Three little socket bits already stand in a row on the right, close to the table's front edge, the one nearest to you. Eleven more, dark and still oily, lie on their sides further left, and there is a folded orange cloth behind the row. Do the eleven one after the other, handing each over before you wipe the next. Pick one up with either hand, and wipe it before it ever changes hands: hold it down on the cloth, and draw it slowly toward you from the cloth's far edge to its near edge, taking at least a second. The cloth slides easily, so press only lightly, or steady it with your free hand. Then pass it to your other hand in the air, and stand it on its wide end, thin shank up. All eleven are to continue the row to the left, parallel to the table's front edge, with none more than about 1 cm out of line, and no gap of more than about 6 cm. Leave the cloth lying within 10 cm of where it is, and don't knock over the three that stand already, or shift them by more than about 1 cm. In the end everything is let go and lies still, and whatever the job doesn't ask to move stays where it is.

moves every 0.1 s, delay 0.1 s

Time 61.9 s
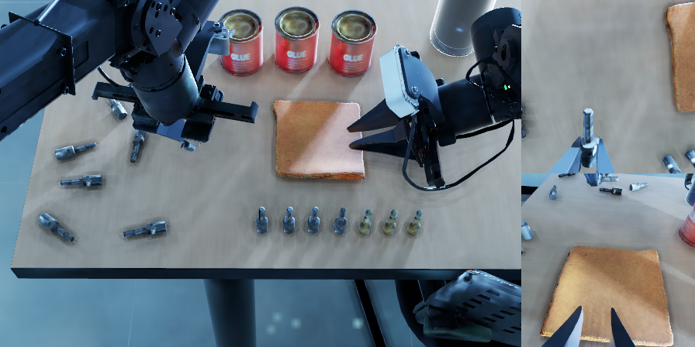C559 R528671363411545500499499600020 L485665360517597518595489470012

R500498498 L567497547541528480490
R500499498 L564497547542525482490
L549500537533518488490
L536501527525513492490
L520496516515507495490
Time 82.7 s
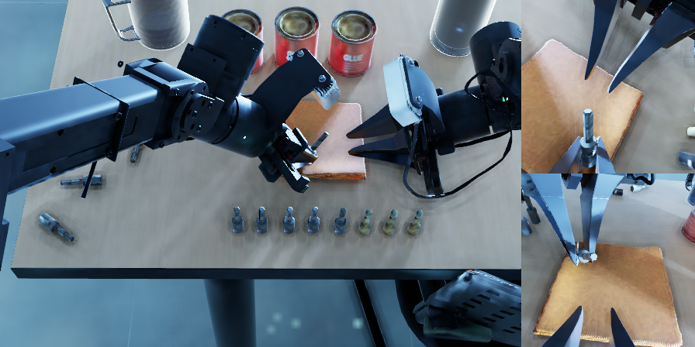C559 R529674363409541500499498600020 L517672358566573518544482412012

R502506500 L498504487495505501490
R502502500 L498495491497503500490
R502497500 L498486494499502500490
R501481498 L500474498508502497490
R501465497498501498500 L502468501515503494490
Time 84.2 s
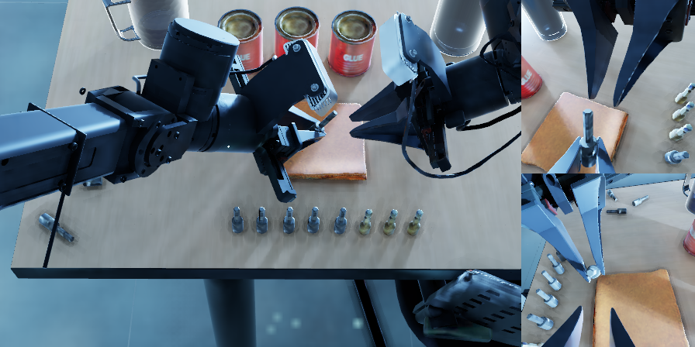C559 R527656357414550500508514599020 L518657356577554533533510406012

R493477499502498509500 L499502501
R493477499502498509500
R493480498502498509500
R495485499501499507500
R496491499501499505500
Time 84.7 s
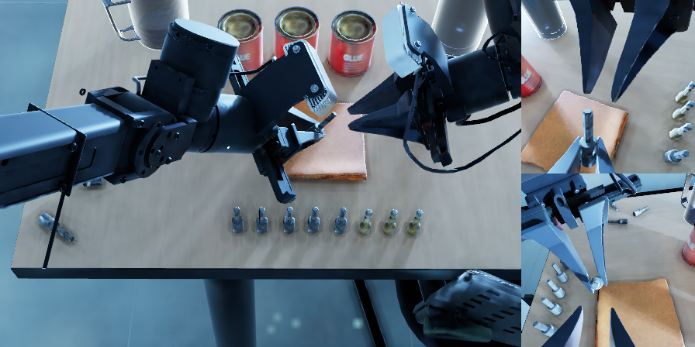C559 R526652357411546500507514599020 L518657356577555533533510406012

R498496500500499503500
R499497500
hold
R500502499
R500502499
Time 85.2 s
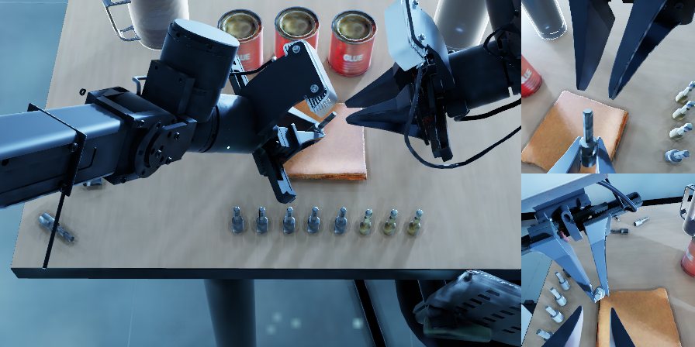C559 R525649357410543500506514599020 L518657356577555533533510406012

R500502500
R500502500
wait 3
R497502500
R494503500
R488505500
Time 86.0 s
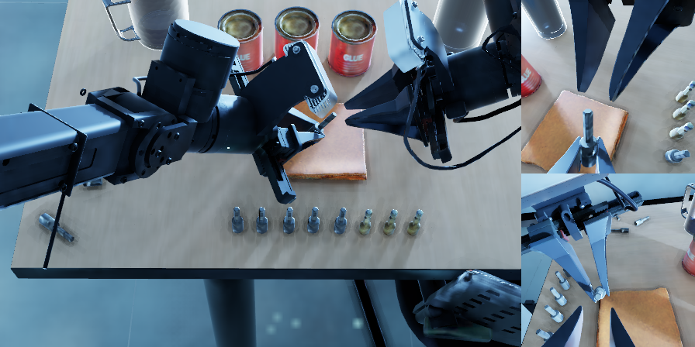C559 R525650356410543499506514599020 L518657356577555533533510406012

R485507501
R487506501
R490504502
R495502502501501499481
R499501502501501499481
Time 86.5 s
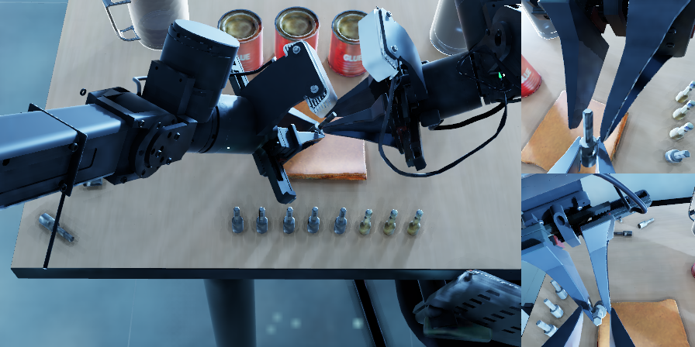C559 R519653356409542498505514599014 L518657356577555533533510406012

R501500502501501499492
hold
hold
hold
L501500499500500500517
L500500499500500500517
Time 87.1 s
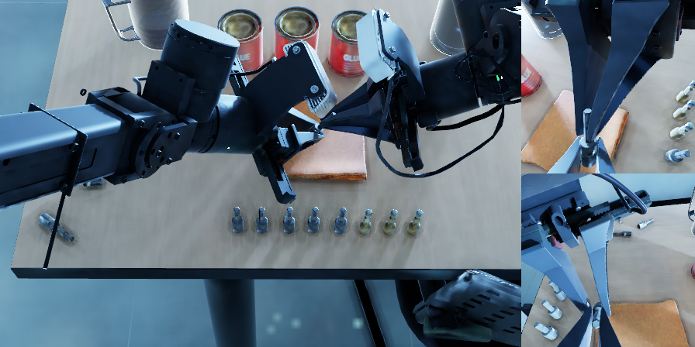C559 R519653356409542499505514599005 L518657356577555533533510406013

L495497498500500500514
L490493496
L478491495505506508500
L469490497510511515500
L461497501516521525500
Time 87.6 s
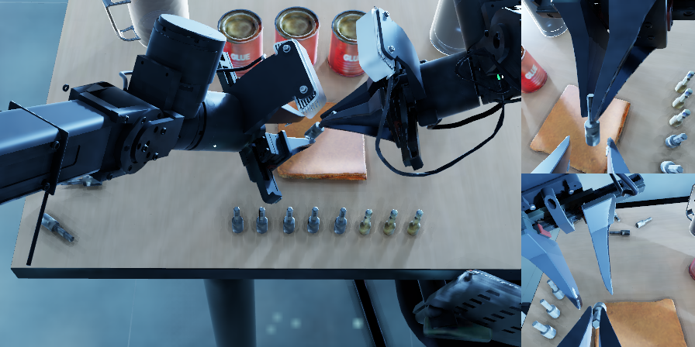C559 R519653357410543499506513599005 L513655356575558533529516406028

L458502504520528532500
R497500498500500499496 L453508506521536537500
R495500497500500498496 L450513505520541540500
R481501489501500490496 L448515504516546540500
R468502481503501483496 L448514503513549539500
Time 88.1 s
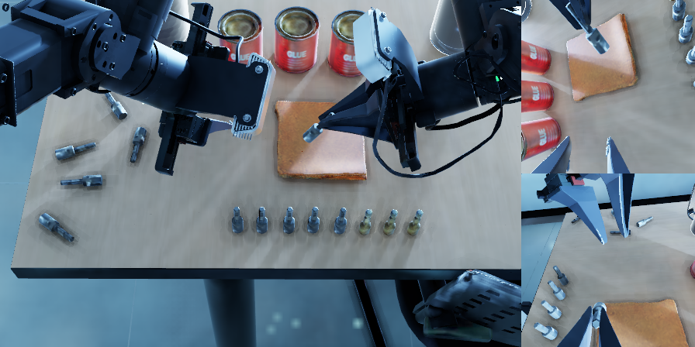C559 R518653355411546500506513599005 L493654361553582523467545417028

R452502472505500476496 L448515503509551536500
R446503469505501471496 L448517502505553535500
R449508469504502470496 L450521502500552532500
R454512471504503471496 L453522501496550530500
R470520481503503479496 L462520498494540523500
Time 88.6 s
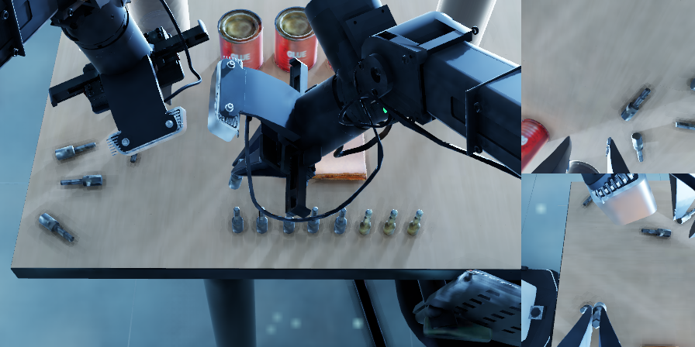C559 R496653342433574502506503600005 L472659366520597510407522469028

R483527490501503485496 L471517496494531517500
R496531499499503491496 L484510495495518509500
R500527502500502496496 L492505495496508505500
R500518503 L496502494497503502500
R500513503 L497502494497501502500
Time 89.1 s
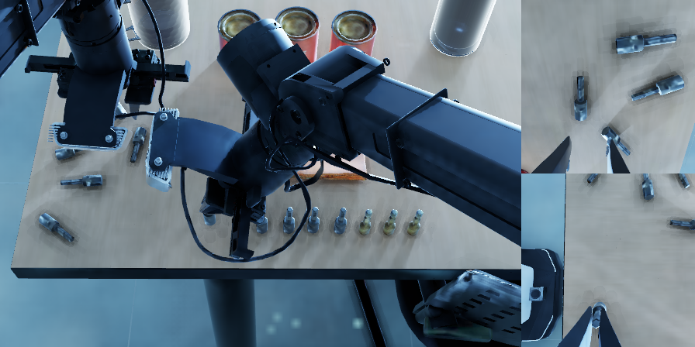C559 R487662336450586505508499600005 L462665368501600501400500510028

R499507503 L497502494
R500505503 L497501495
R500504502 L498501496
R500504502 L499501498
R500504502
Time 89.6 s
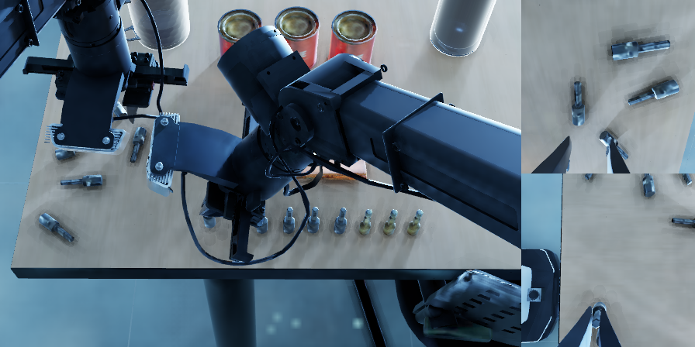C559 R487664336450586505508499600005 L461665366499600499401499511028

R500504502
R500503502
hold
hold
hold
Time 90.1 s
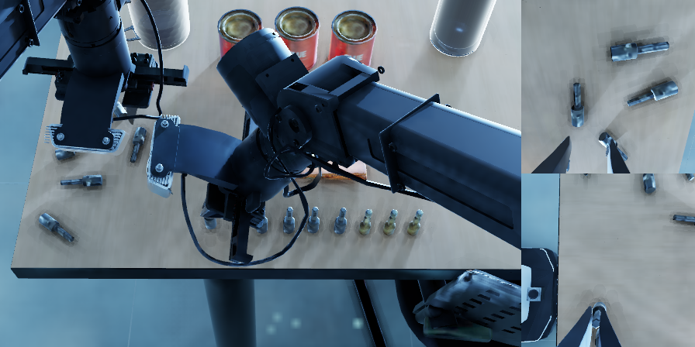C559 R487666336450587506508498600005 L461665366499600499401499511028

hold
R500502500
R500503500
R500506500
R501509499
R502509499
R501507499
R500503499500500500516
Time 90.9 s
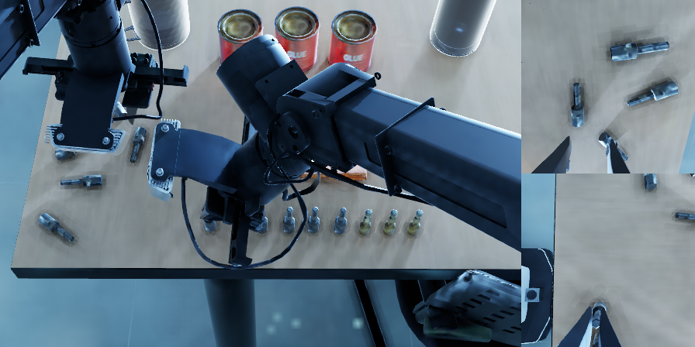C559 R487668337450587506508498600005 L461665366499600499401499511028

R501502499500500500516
R501499499500500500512
R501497498
R501487498 L504502500
R502477498 L508503500
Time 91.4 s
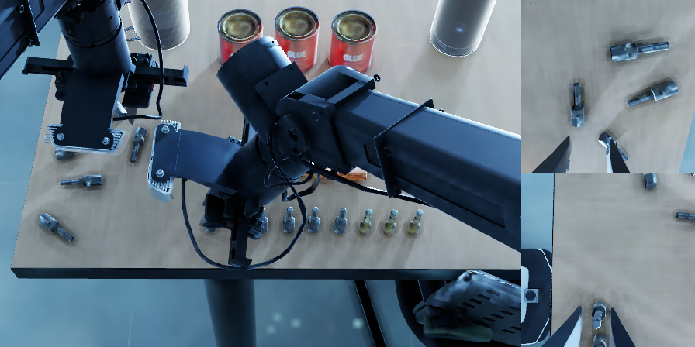C559 R487668337450586506509498600020 L461666366499600499401499511028

R506469501500500502500 L511510500
R510469504499499504500 L513517499
R526480512499497510500 L508523501
R539489520499496515500 L503526502
R552495530500495521500 L501521503
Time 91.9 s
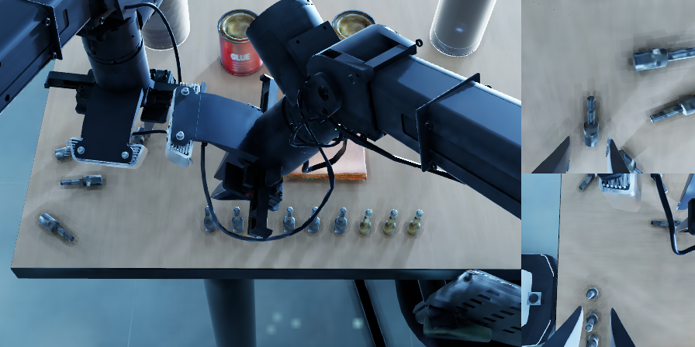C559 R493658341443582505509500600020 L465672365498600498401499513028

R557496534502493525500 L500515503
R557501534503492527500 L500507503502499499486
R556506531502492526500 L500505502501499499486
R545513524502492522500 L498504502501499500478
R535519517502493519500 L498504501500499500484
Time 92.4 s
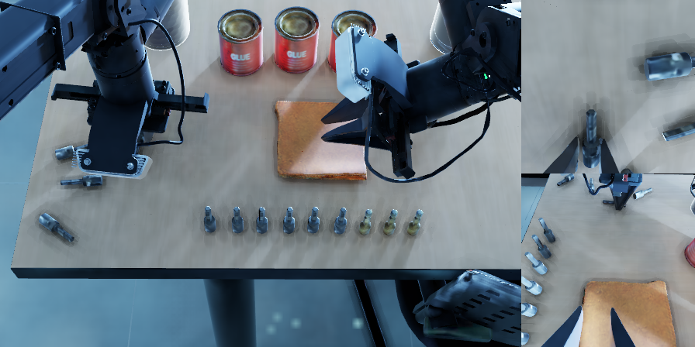C559 R522660360418557504505500600020 L466676366500600499401500512014

R517522506501495513500 L498494500500499500489
R506522499500497508500 L498485500500499500489
R498512498501498505500 L502471501501495499489
R497506498501498504500 L506461501502490498490
R497501497500499503500 L516469501504476493490
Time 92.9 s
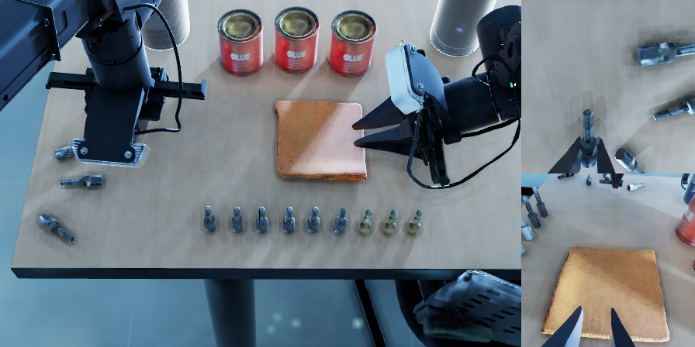C559 R530670364411546501500499600020 L466670367500600501400500509012

R498499497 L525481502505465488490
R498497497 L536489506506454481490
R498497496 L541490511507447477490
R498497496 L544491514505444473490
R498497497 L545490514504443471490
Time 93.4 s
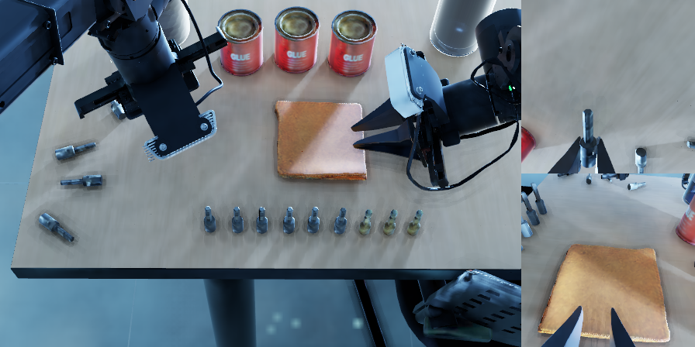C559 R530671364411545501500498600020 L478665369515598513416519450012

R498497498 L545489514501444467490
R499497498 L545488515499445465490
R499498498 L546487516496448462490
L545487516494449460490
L546490515492453458490
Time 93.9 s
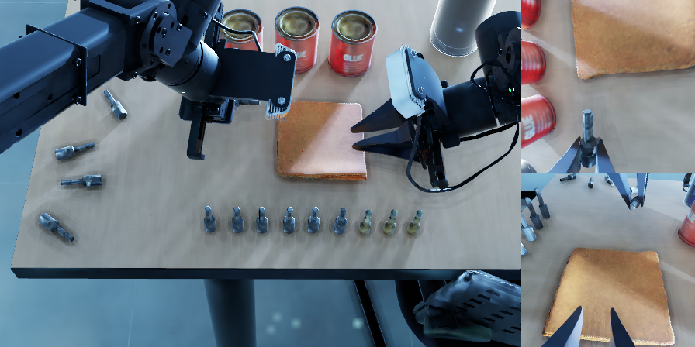C559 R529671363410544500500500600020 L496666373537587534496538408012

L546492514491455456490
L540496513490462459490
L535500512490469463490
L524501509493480474490
L516499507497488483490
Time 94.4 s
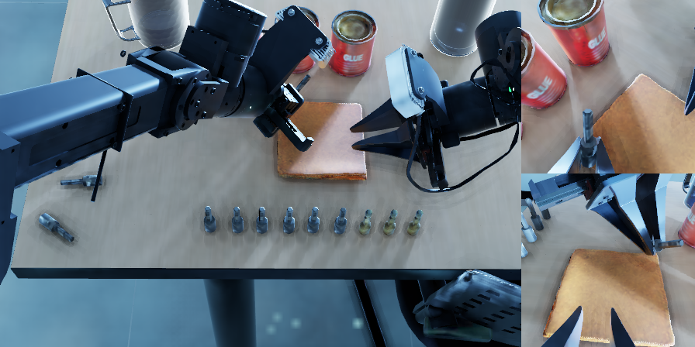C559 R529670363410544500500499600020 L513669377553569550564507423012

L509494506500495491490
L506493504502498495490
L504492503502500496490
L504491503502500497490
L504491503502501497490
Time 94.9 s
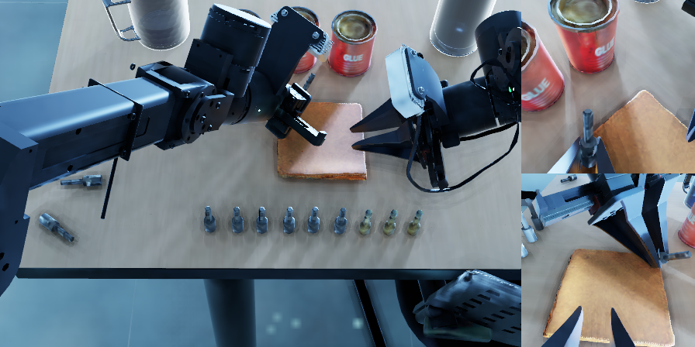C559 R529670363410543500500499600020 L514671378554565553570499429012

L504492503502501497490
L504492502502501497490
L503494502
L502496501
L501497501
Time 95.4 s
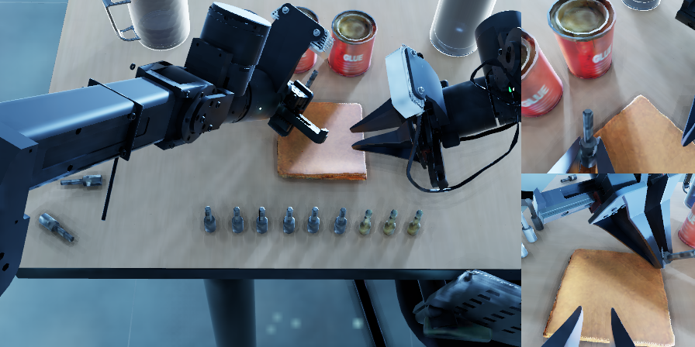C559 R529670363410543500500499600020 L515669379556564553570499428012

L500498500
hold
R500504501 L500501500
R501507501 L500504501
R501513501 L501509500
R501519500 L501514500
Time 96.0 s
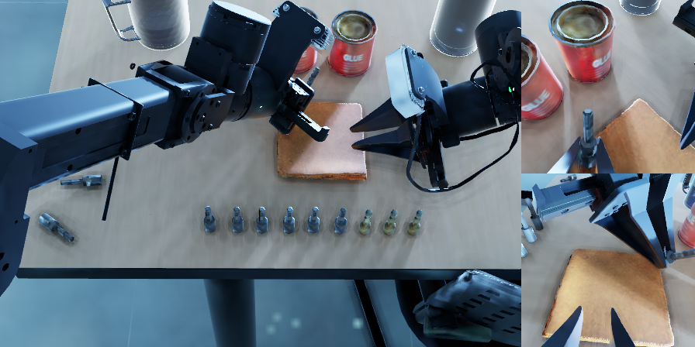C559 R529671363410543500500499600020 L516669379557562554569499428012

R501518500 L500516499
R501513501 L499515498
R501509501 L499510497
R501509501 L499507495498501502490
R502509500 L499507490496503502490
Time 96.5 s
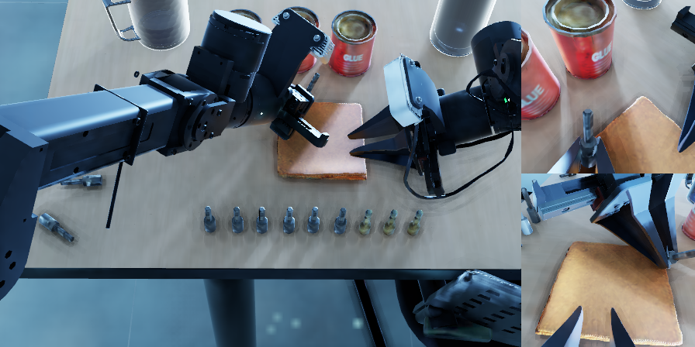C559 R529674363409542500500499600020 L516672379557562554569499428012

R502508500 L499506485494505503490
R502508500 L498507479493508503490
R502508500 L498507477492509504490
R502508500 L499506476492509503490
R502508500 L498506476492509503490
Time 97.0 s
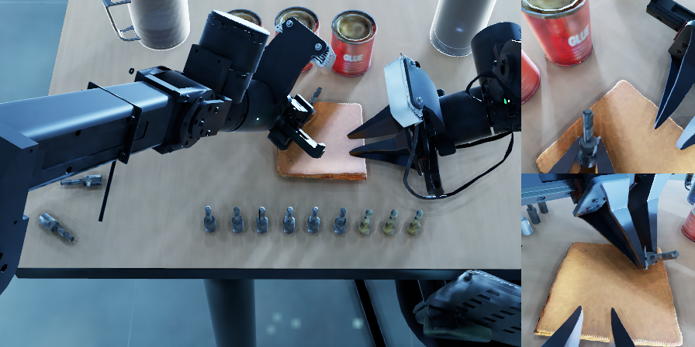C559 R529674363409541500499498600020 L516672373560567544563494423012

R502508500499500497500 L498506476492509503490
R502507500499500496500 L498506476493509503490
R502507500499500496500 L498506476493509503490
R502507500499500496500 L498505476493510502490
R502506500500500497500 L498505475492510502490
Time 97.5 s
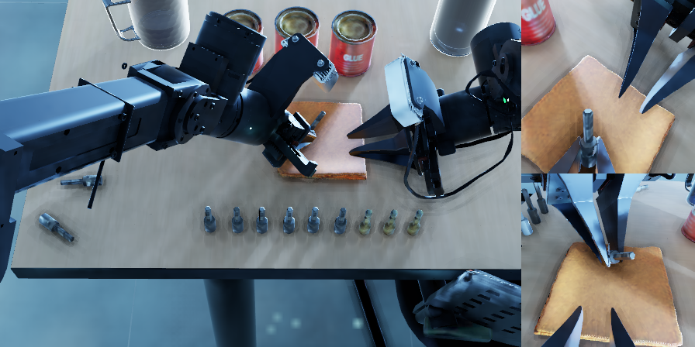C559 R529674363409541500499498600020 L516672365564571530553488416012

R502506500 L498505475492510501490
R502506500 L498505477493509501490
R502506500 L498505478494508501490
R502506500 L498504483495506501490
R502506500 L498503486495505501490
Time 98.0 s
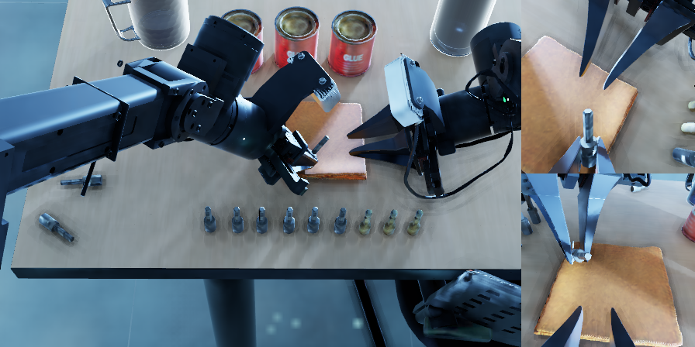C559 R529674363409541500499498600020 L517672357567573516543480412012

R502501500 L498494490498504501490
R502497500 L498485493
R501481498499501497500 L500473498508503497490
R500465497498501498500 L501467501516504494490
R496448492495502502500 L503472503523504493490
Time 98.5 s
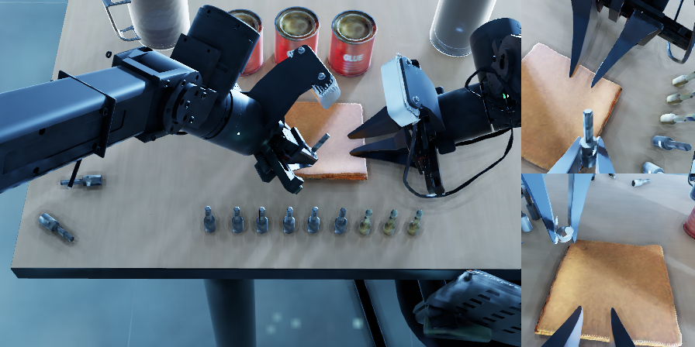C559 R529674363412547499499499600020 L516665354569571516538483409012

R489432489494503508500 L504479505526504493490
R486434488494504510500 L503487505522503495490
R484446486492503510500 L502490505517502496490
R486459488493502510500 L500494504510500498490
R488465490495502510500 L500498502504500500490
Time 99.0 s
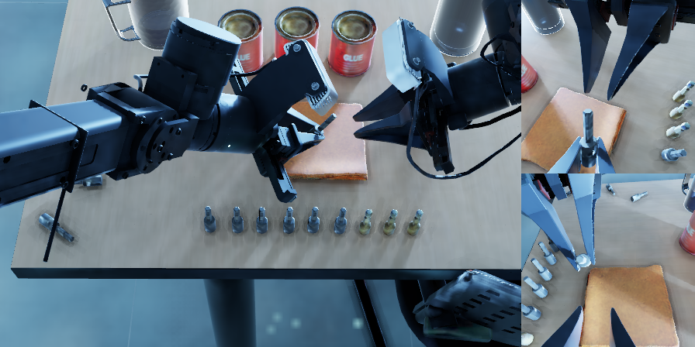C559 R528658358414551500506510599020 L518657356577556532533508406012

R490470494498500510500
R491473498501499510500 L499502500
R492475499501499510500 L499502500
R493476499502499510500 L499502500
R493476498502498510500 L499502500
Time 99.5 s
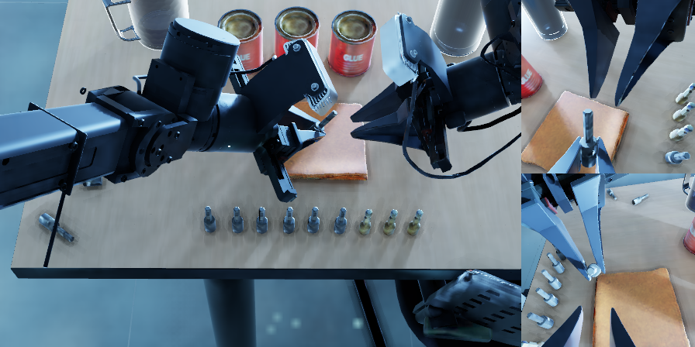C559 R527656357414551500509514599020 L518657356577555533533510406012

R493475498502498510500
R493477498501498509500
R494483498501498508500
R496490498500499506500
R498495499500499503500
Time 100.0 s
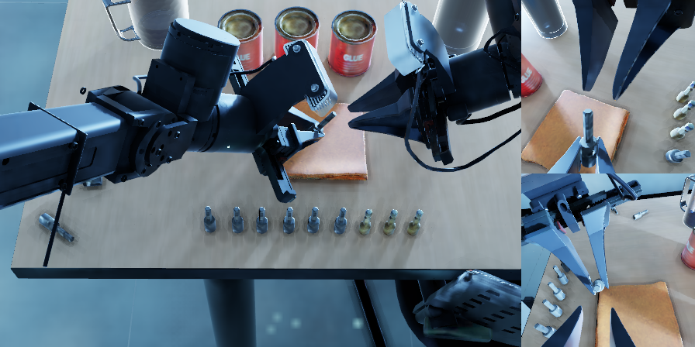C559 R526651357411545500507514599020 L518657356577555533533510406012

R499497500
hold
hold
hold
hold
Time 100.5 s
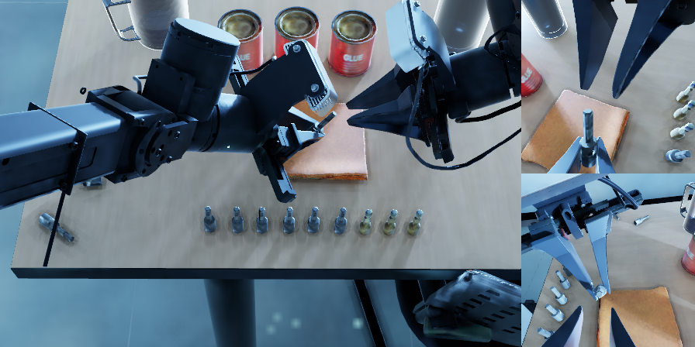C559 R525650356410543500506514599020 L518657356577555533533510406012

R497502500
R493504500
R488507501
R485508501499501501500
R487507502
R490505502
R495502502500501500480
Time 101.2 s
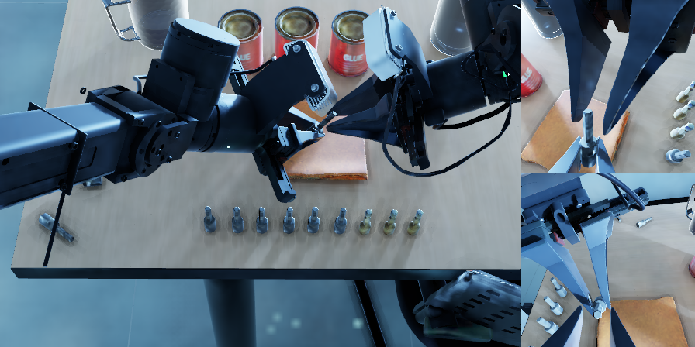C559 R520652356410543499506514599020 L518657356577555533533510406012

R498501501500500500480
R500500501500500500492
hold
hold
hold
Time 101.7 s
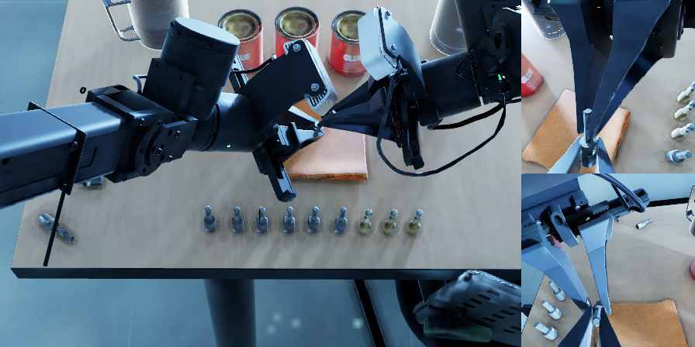C559 R519652356409542499506514599005 L518657357576555533533511406012

L500501499500500500517
L500500499500500500517
L495497497500500500514
L490494496
L478490498492494500500
L467489502484488501500
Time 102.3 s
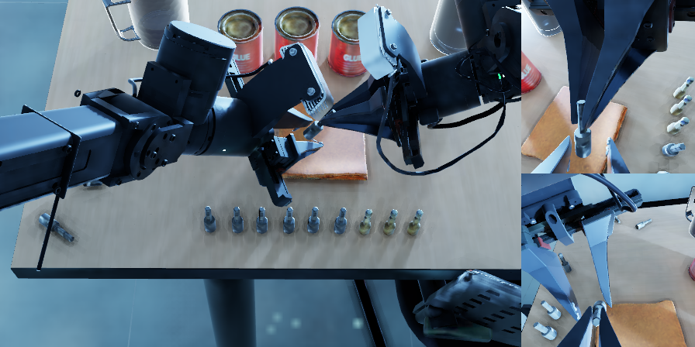C559 R519652357409542499506514599005 L516657355576556533533510406028

L457495509473478502500
L453501515466471503500
R498501499500500498496 L448505519462462505500
R496501498 L445509520461457506500
R481502490502501491496 L443513518462453507500
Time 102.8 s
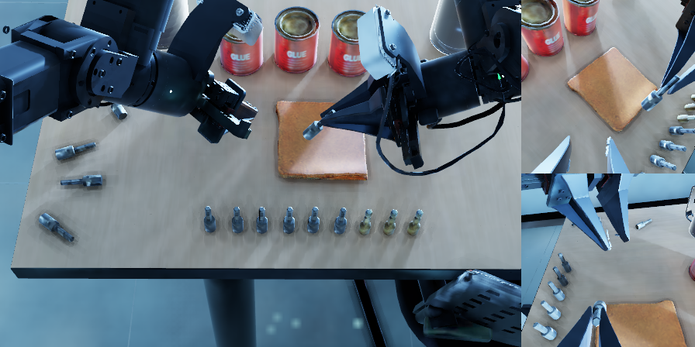C559 R519653357409542499505514599005 L495653363559573533569475432028

R468501483503501485496 L442513518465450507500
R450498476505501477496 L443515518470447508500
R442499473505502473496 L443518518473446509500
R441503471505502471496 L447520516479449509500
R444504472505503471496 L451520513484452509500
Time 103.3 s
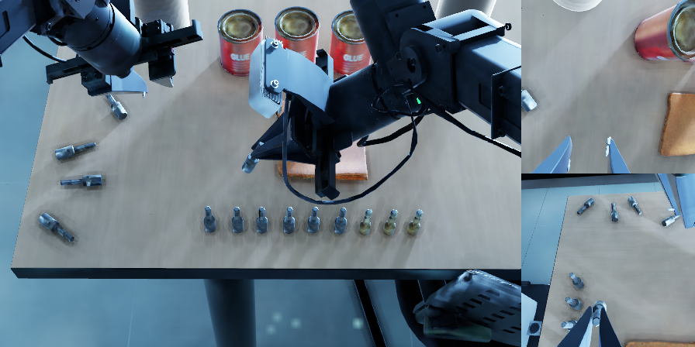C559 R497654345426567500506506600005 L470659374525593527595471514028

R458511478504504476496 L465516508490465507500
R469521484502504480496 L475512505493476505500
R489529494500504487496 L487506502496487503500
R499528501501503493496 L493503499498494502500
R503520505502503497496 L496501498
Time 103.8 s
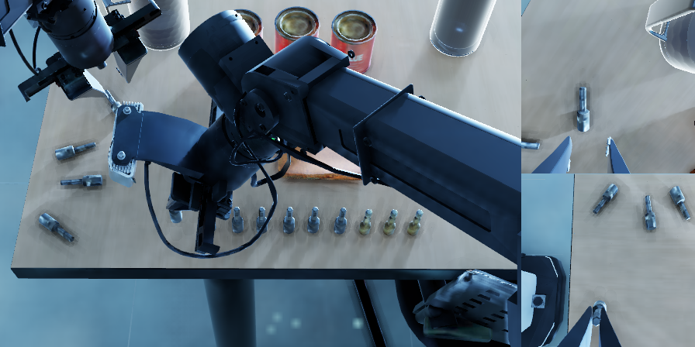C559 R479661335448586503506500600005 L458665378507597522581481555028

R501515505502502498496 L496501498
R501507504 L497500499
R502503504 L497500499
R502501503 L497499499
R502501503 L498499499
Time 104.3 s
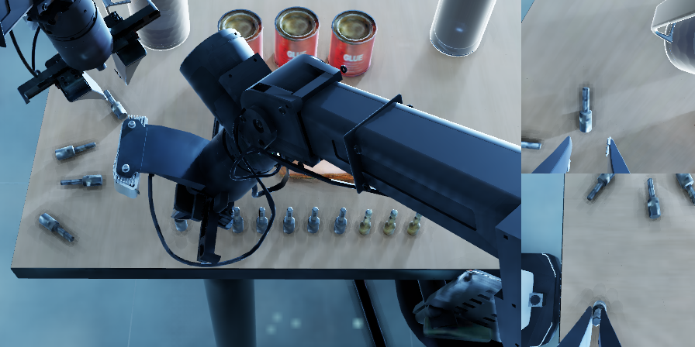C559 R480665336450586504507500600005 L458665377506597522581482556028

R502501503
R502501503
R501500503
hold
hold
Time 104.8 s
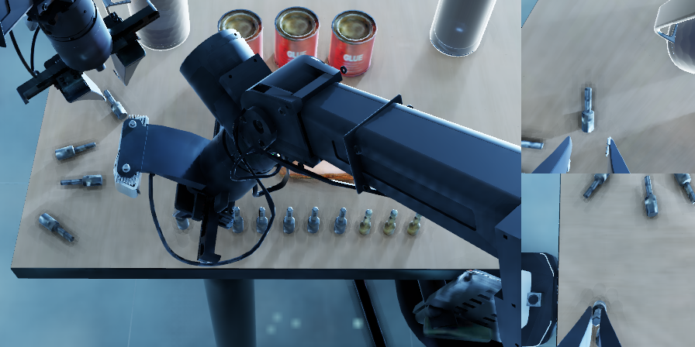C559 R480666336451587505508499600005 L458665377506598521581483556028

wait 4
R500501500 L500506500
R500503500 L500512500
R501506500 L501522502
R501508500 L501527503
R501508499 L501525503
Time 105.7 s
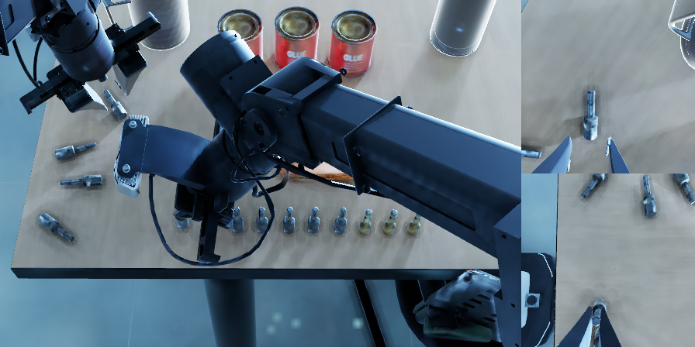C559 R480666336450587506508498600005 L457669376505598521581484556028

R501506499 L501521504
R501504499500501499516 L501514504501500500486
R501502499500501499516 L501509502500500500486
R501500499500500499512 L501505501500500500478
R501498499 L501505501500501500485
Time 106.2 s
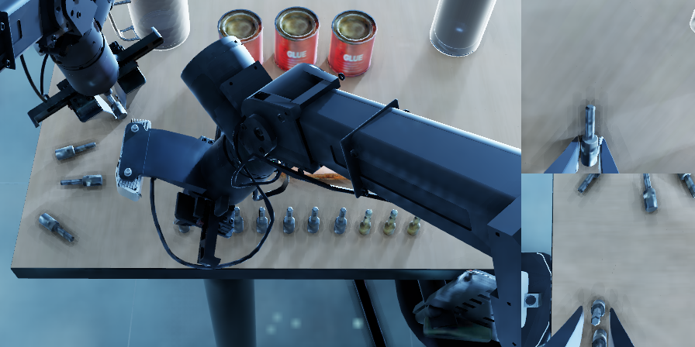C559 R480668337451587506509498600019 L457675377505597522581483556014

R502488499 L501495500500501500489
R502478499 L501485500500500500489
R506472501499499501500 L507471500501504499489
R511469503500499503500 L514462500502508498490
R527479511500498508500 L534469500507519495490
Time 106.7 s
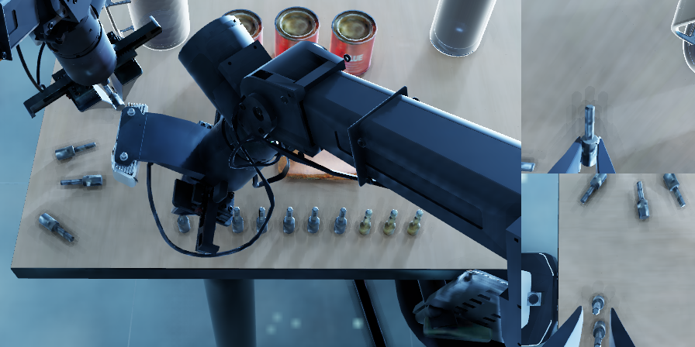C559 R481661338451587506510498600020 L458669378506597523581482555012

R540488517500496513500 L553480499511530492490
R554496527500495518500 L572491501517539491490
R560497531501493521500 L579495504523543491490
R561496532503492523500 L582497506528543492490
R561498530503492524500 L582498508532542492490
